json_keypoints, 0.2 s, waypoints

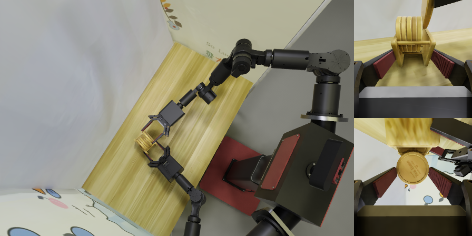R 570 145 123, 31 93 -22, -95 32 -1, 75. L 541 182 39, 88 -27 -38, -29 -96 0, 75. Camera 340 247 1478, 11 -19 -98, -87 -49 0
{"right": {"points": [532.3, 33.7, 149.2, 614.7, 129.7, 123.9, 524.6, 159.8, 122.9]}, "left": {"points": [435.2, 214.6, 84.0, 527.4, 136.6, 38.5, 555.3, 227.5, 38.5]}}

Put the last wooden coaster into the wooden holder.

{"right": {"points": [533.0, 33.7, 143.2, 611.8, 131.0, 116.7, 527.4, 158.8, 116.6]}, "left": {"points": [434.2, 213.6, 84.3, 527.0, 138.1, 38.9, 553.6, 222.7, 39.3]}}
